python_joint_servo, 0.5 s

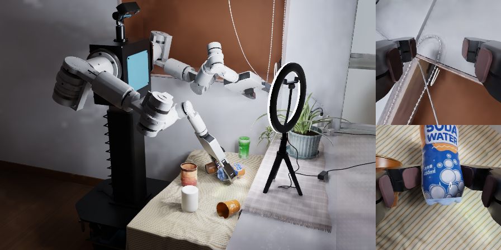R joints -27 89 -5 -89 -140 -64 -128, 531 53 27, 36 35 -87, 68 -73 -2, 47. L joints 13 108 123 60 47 -128 -84, 623 392 372, 36 82 -44, -91 21 -36, 102. Camera 935 -1682 943, -32 88 -34, 94 34 0
right.servo_j([-0.464, 1.547, -0.094, -1.555, -2.444, -1.117, -2.230])
right.gripper.move(0.047)
left.servo_j([0.220, 1.887, 2.152, 1.048, 0.813, -2.237, -1.468])
left.gripper.move(0.102)

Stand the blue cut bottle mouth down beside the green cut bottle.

right.servo_j([-0.430, 1.547, -0.074, -1.595, -2.414, -1.158, -2.221])
right.gripper.move(0.030)
left.gripper.move(0.101)
